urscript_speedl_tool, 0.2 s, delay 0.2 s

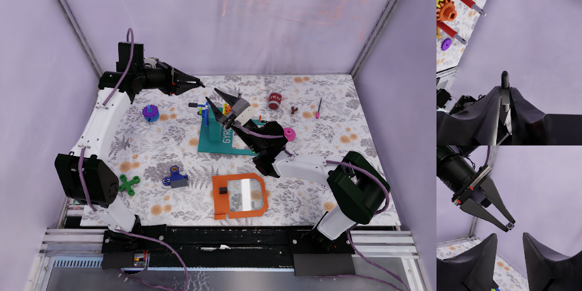R -22 596 518, -67 -48 56, 74 -33 59, 32. L -80 608 584, 80 42 44, 17 -85 49, 9. Camera 965, -1 86 51, 100 1 0

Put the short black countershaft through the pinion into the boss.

speedl(in_tool([-0.012, -0.001, 0.019, 0.01, -0.03, -0.01]), a=5) # right
rq_move(160) # right
speedl(in_tool([0.000, -0.002, 0.000, 0.00, 0.00, 0.00]), a=5) # left
rq_move(255) # left
